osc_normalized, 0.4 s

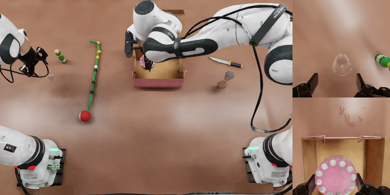R 425 18 136, 1 -2 -100, 100 0 1, 78. L 401 557 113, -1 -2 -100, 87 -48 0, 76. Camera -121 20 1020, 37 1 -93, -1 -100 -1

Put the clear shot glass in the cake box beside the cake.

[0.005, -0.017, -0.004, 0.002, 0.005, 0.001, 0.16, 0.000, 0.000, 0.000, 0.000, 0.000, 0.000, -0.69]
